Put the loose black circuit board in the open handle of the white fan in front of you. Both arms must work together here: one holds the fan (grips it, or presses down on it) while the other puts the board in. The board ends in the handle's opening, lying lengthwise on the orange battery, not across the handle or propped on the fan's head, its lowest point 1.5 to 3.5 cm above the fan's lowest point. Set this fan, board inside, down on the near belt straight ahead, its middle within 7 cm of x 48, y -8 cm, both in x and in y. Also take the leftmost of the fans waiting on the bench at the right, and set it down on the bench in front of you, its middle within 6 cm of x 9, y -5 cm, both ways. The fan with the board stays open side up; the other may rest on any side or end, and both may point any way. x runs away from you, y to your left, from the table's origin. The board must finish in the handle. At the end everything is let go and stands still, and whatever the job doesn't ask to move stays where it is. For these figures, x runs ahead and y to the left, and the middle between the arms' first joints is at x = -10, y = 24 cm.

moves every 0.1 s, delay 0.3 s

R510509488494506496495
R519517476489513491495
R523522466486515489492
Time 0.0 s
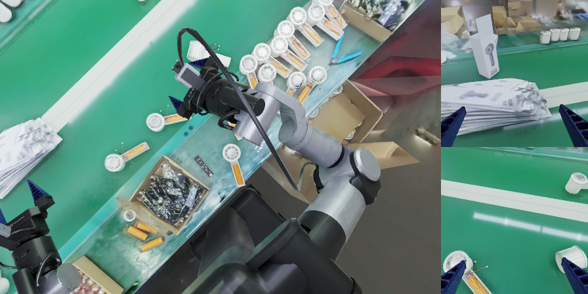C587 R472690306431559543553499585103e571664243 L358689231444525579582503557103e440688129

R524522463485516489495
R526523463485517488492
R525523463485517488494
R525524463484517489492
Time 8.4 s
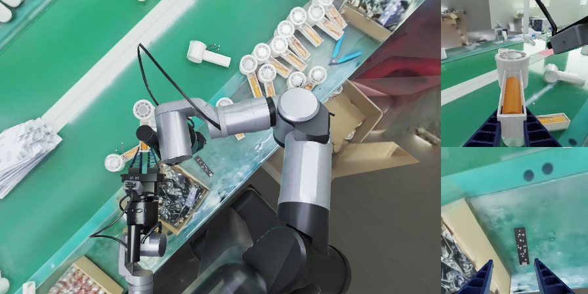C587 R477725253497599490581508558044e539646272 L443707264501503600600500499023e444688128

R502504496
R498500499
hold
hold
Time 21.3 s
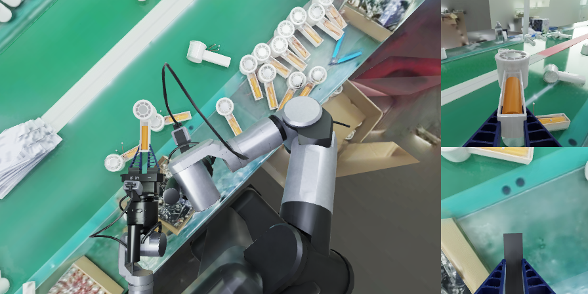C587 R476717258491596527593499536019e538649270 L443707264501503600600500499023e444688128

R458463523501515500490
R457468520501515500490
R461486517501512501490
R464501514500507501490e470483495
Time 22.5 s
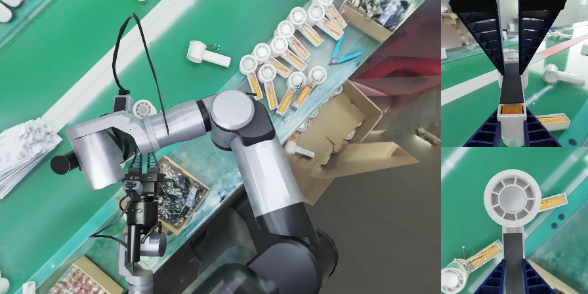C587 R443701272501596529600499500019e504636270 L443707264501503600600500499023e444688128

R500506504
R501505503e500486504
R500504502e500483504
R501501505
hold
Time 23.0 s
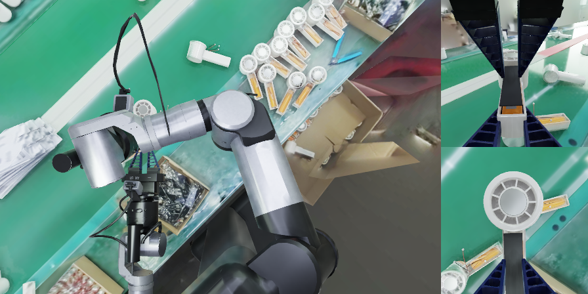C587 R443703272501596528600499501019e504635270 L443707264501503600600500499023e444688128

hold
hold
hold
hold
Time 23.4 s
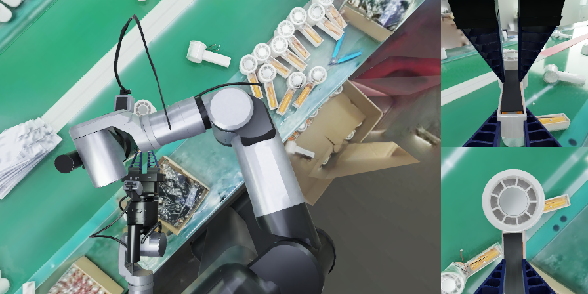C587 R443704273501596529600499500019e504632271 L443707264501503600600500499023e444688128

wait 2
R500499500500501500521
R500499500500501500521
R499500500500500500518
R500500500
hold
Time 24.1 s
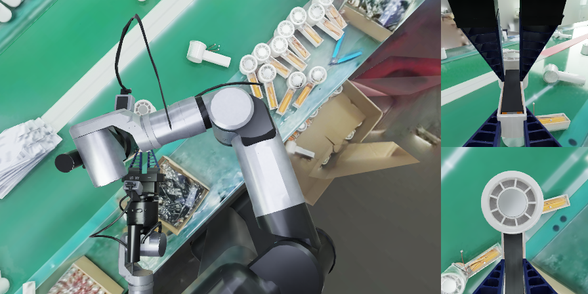C587 R443703273501596529600499500037e504632271 L443707264501503600600500499023e444688128

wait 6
R499506499
R499512498
R499515498500501501500
R500513499
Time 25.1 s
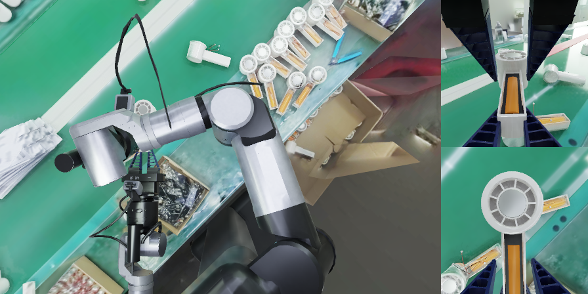C587 R443704273501596530600499500039e504632271 L443707264501503600600500499023e444688128

R500507499500500500460e499495501
R500503499499500500460e498493501
R500499503500500500474
R499499502501500500478
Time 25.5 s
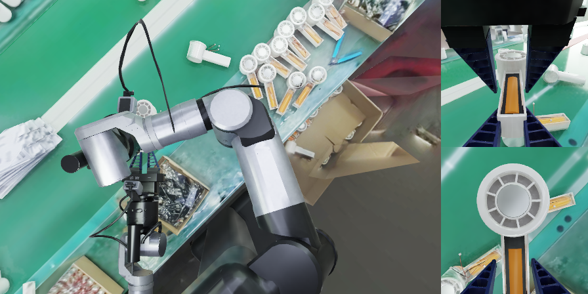C587 R443709272500596529600500500026e504634271 L443707264500503600600500500023e444688128

R499499502501500500478
R499499503501501500478
R499500503 L500501499500500500525
R499500502 L500501499500500500525
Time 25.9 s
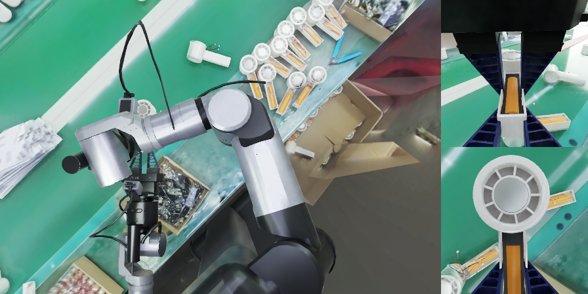C587 R443709272501596528600499500023e504633271 L443707264500503600600500500023e444688128

R499501514 L500500485500500500521
R499502525 L500500471499500500505
R502508544502497501490 L500501459
R505514555503492501490 L501499453
R510521561505489501490 L500500459
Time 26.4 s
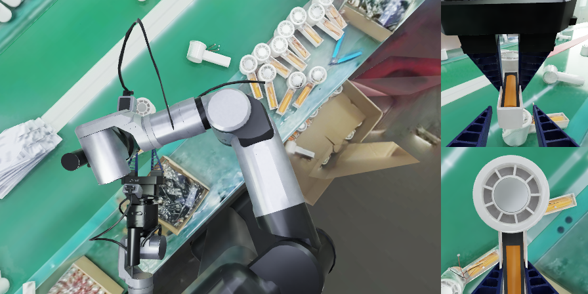C587 R442709277501596529600499500023e505633271 L443707259500503600600500500047e444687122

R511524560506486501490 L500500469
R513525559506485501490 L500500484
R513524560506485501490 L501501495
R512529555506487501490
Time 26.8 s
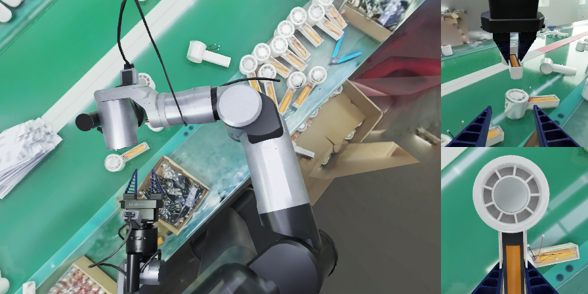C587 R444716299492594534598501519023e511634273 L443706243500503600600500500047e443684109

R511534550506488501490
R508538529503493500490
R506538513
R501529502
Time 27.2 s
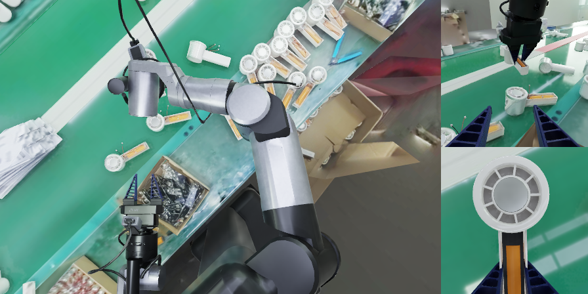C587 R447728321482590539591501541023e514638272 L443706242500503600600500500047e443683107

R502520502
R501509502
R501504501
hold
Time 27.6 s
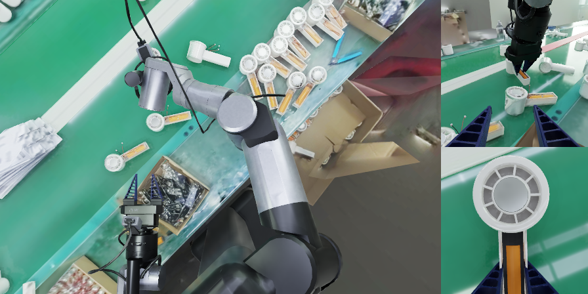C587 R449740324482590539591500542023e510645269 L443706242500504600600500500047e443683107

hold
hold
hold
R500500500500500500524
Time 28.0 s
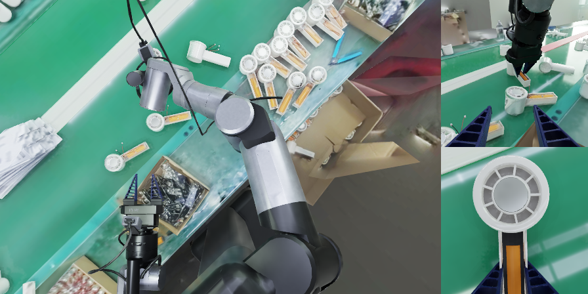C587 R449741324482590539591500541023e510646269 L443706242500504600600500500047e443683107

R500499500500500500524
R502484496500500500520
R503468493500500500505
R512456489500498500505
R520452482499497499500
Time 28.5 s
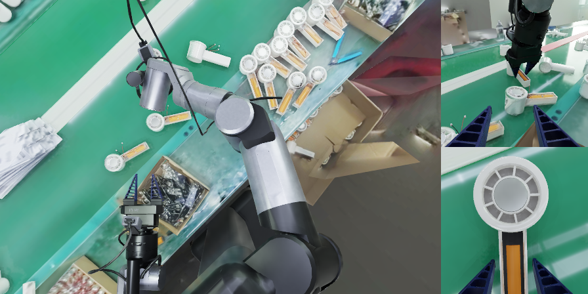C587 R450739323482590539591500540045e513643270 L443706242500504600600500500047e443683107

R537465478497497498512
R546481474495496498510
R557493474494497497516
R556494474494497497511e552485497
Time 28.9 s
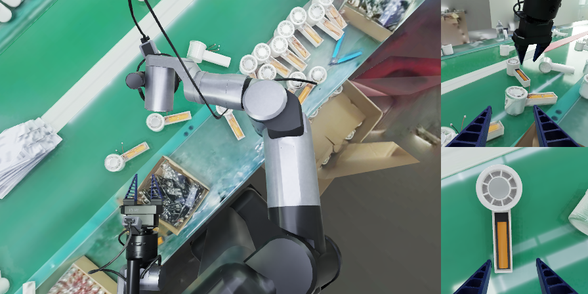C587 R458721318482591537590500543054e527634275 L443706242500504600600500500047e443683107

R556496474494497497514e550485493
R556499474494497497509
R550503477496497498507
R544507478497498499500
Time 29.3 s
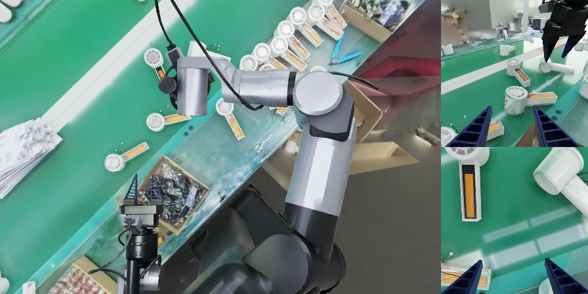C587 R481719308485595529589500546072e547625275 L443706242500504600600500500047e443683107

R534508482
R527508486498499498500
R514505492
R506502497
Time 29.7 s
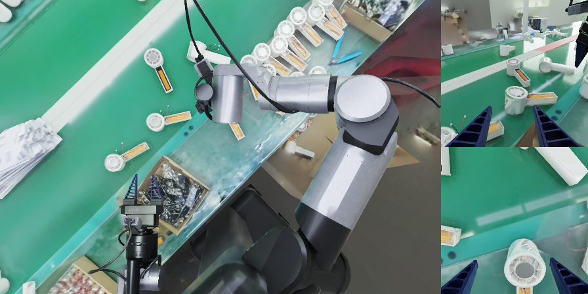C587 R499721300486596524587501549079e560619272 L443706242500504600600500500047e443683107

hold
hold
hold
R501512497
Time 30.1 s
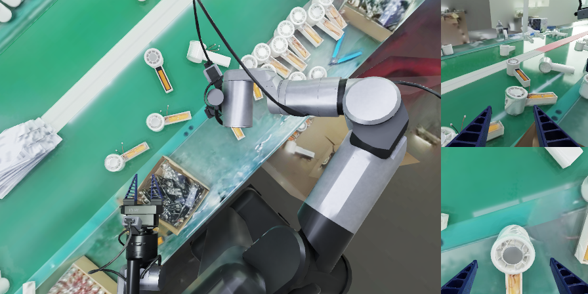C587 R502722298486596523587500549079e562619271 L443706242500504600600500500047e443683107

R501525493501501499500
R501532492500501499495
R501530495499501500495
R502523499500501500493
R502517500
R501509500500500500460
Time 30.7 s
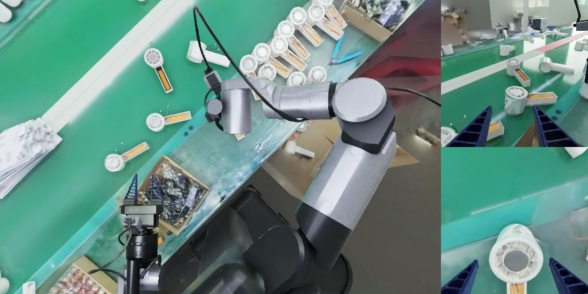C587 R502733296487596524587500549074e561624271 L443706242500504600600500500047e443683107

R501503500500500500460
R500501500500500499460
R500501500500500499460
R500501500500500500460
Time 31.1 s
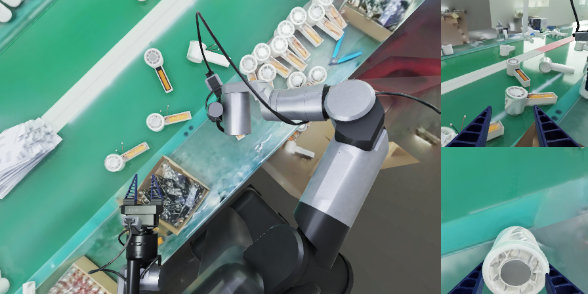C587 R502736296487596524587500549052e560627271 L443706242500504600600500500047e443683107

R501501500500500500460
R501489497
R501478493
R500480475
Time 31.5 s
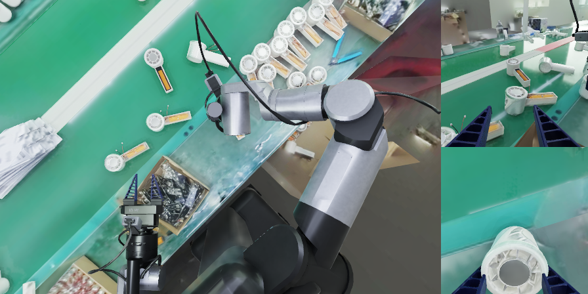C587 R502736295488596523587499549052e560625271 L443706242500504600600500500047e443683107

R501488456
R503497446
R504501449
R503510462
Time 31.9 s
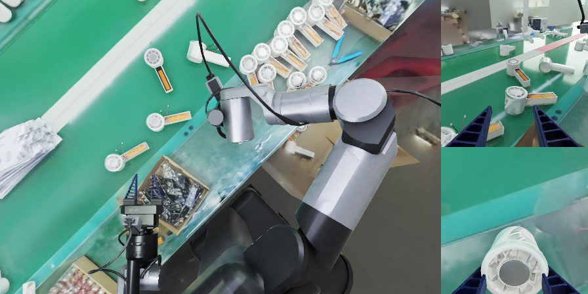C587 R503730287488596524588499548052e562623270 L443706242500504600600500500047e443683107

R502517472e503521496
R502517486e503519496
R500514492
R499507500
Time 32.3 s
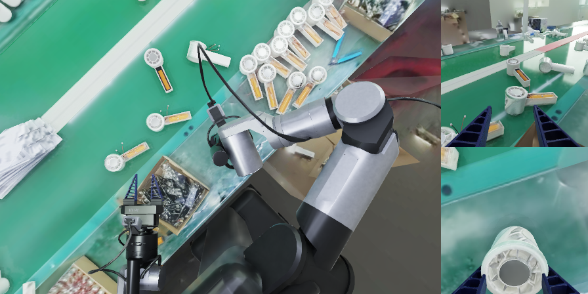C587 R504734270488596524587499549052e563627269 L443706242500504600600500500047e443683107

R500503500
hold
hold
R500500500500500501531
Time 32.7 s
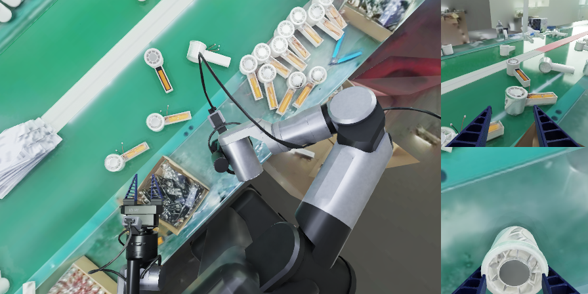C587 R504736270488596524587499549052e564630269 L443706242500504600600500500047e443683107

R500500500500500501531
R499485501500500500526
R497469503500500500507
R494462506
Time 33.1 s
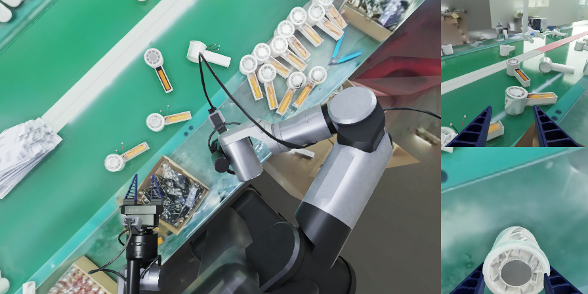C587 R504736269487596523587500549077e564628269 L443706242500504600600500500047e443683107

R495463505
R496477503
R497492502
hold
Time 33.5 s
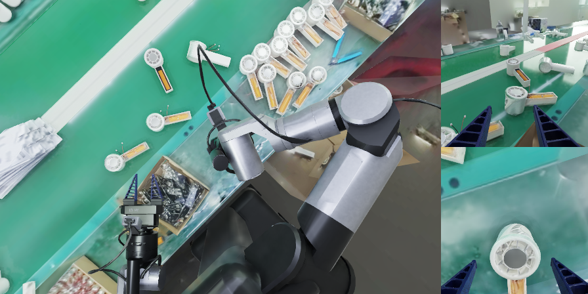C587 R504724270488597523588500548081e565622269 L443706242500504600600500500047e443683107

hold
hold
hold
hold
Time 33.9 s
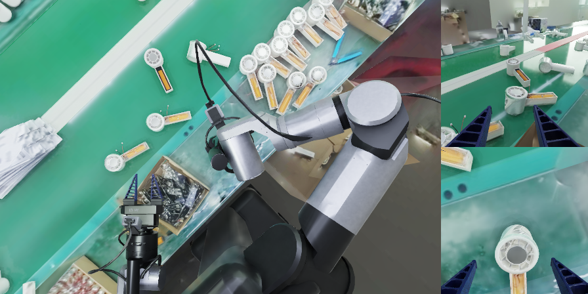C587 R503722271487596523587500549081e565619269 L443706242500504600600500500047e443683107

hold
hold
hold
hold
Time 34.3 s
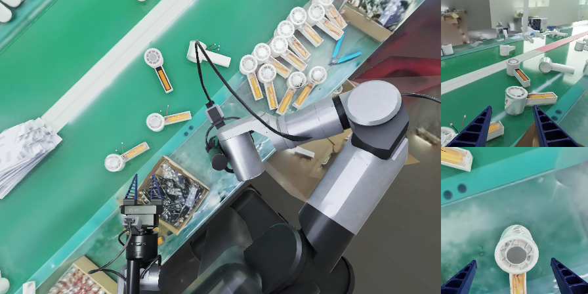C587 R503722271487596524587500549081e565619269 L443706242500504600600500500047e443683107

hold
hold
hold
hold
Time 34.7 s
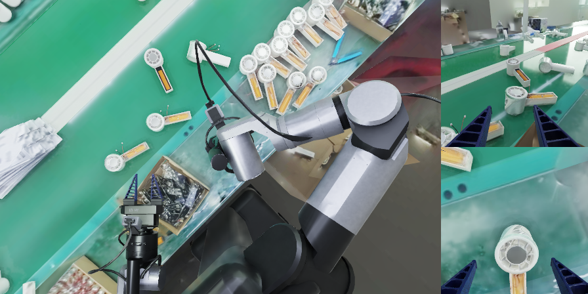C587 R503722271487596524587500549081e565619269 L443706242500504600600500500047e443683107

done
